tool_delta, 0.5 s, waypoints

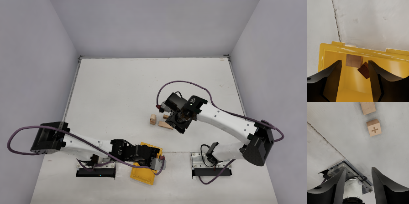R 140 814 298, -13 98 12, 56 -2 83, 44. L -4 891 167, 72 69 2, -18 22 -96, 47. Camera 964, -1 88 48, 100 1 0

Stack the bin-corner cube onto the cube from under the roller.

R500500500500500500499 L487500515500499500506
